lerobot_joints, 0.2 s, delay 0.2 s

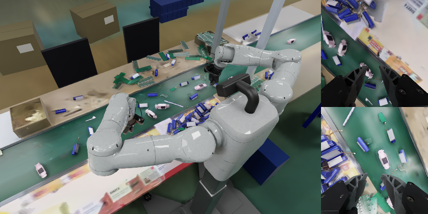R joints -1 -20 -11 -95 28 47 50, 454 -348 110, 22 5 -98, 85 -50 16, 39. L joints -31 -21 46 -110 1 -11 -56, 396 260 118, 16 -17 -97, -65 73 -23, 32. Camera -264 496 1050, 56 -35 -75, -53 -85 0
{"right_j1.pos": -1.1, "right_j2.pos": -20.2, "right_j3.pos": -11.1, "right_j4.pos": -94.6, "right_j5.pos": 27.7, "right_j6.pos": 46.7, "right_j7.pos": 50.2, "right_grip.pos": 49, "left_j1.pos": -30.7, "left_j2.pos": -21.0, "left_j3.pos": 46.3, "left_j4.pos": -110.2, "left_j5.pos": 1.3, "left_j6.pos": -11.2, "left_j7.pos": -55.6, "left_grip.pos": 40}

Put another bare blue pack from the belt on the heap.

{"right_j1.pos": -6.5, "right_j2.pos": -13.8, "right_j3.pos": -5.2, "right_j4.pos": -91.2, "right_j5.pos": 45.7, "right_j6.pos": 54.8, "right_j7.pos": 37.1, "right_grip.pos": 50, "left_j1.pos": -24.5, "left_j2.pos": -24.7, "left_j3.pos": 43.8, "left_j4.pos": -87.4, "left_j5.pos": 31.1, "left_j6.pos": -43.0, "left_j7.pos": -34.8, "left_grip.pos": 41}
